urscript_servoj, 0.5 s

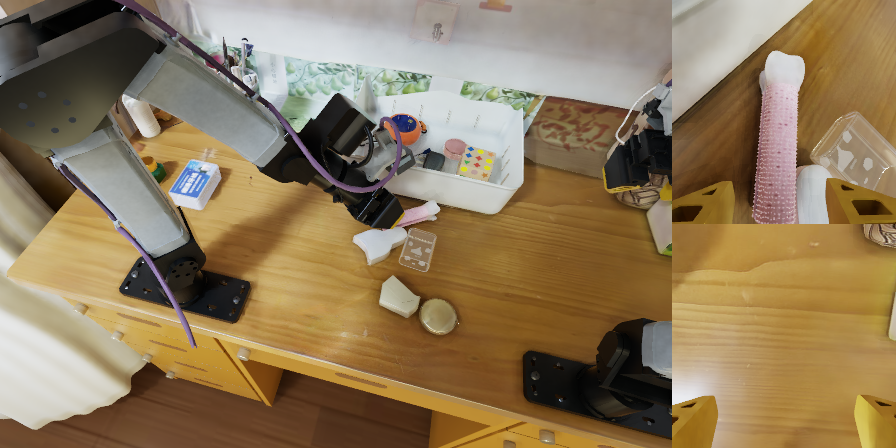R joints -3 76 66 -68 -2 -8, 256 -321 151, 21 2 -98, 8 -100 0, 65. L joints -45 86 32 8 20 -8, 208 23 46, 22 -70 -68, -75 -57 34, 42. Camera -198 20 560, 56 13 -82, 25 -97 1
servoj([-0.0569, 1.3250, 1.1463, -1.1847, -0.0328, -0.1394]) # right
rq_move(78) # right
servoj([-0.7878, 1.5043, 0.5524, 0.1366, 0.3407, -0.1380]) # left
rq_move(141) # left

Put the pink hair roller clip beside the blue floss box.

rq_move(76) # right
servoj([-0.8122, 1.5818, 0.5399, 0.2963, 0.3218, -0.1598]) # left
rq_move(142) # left
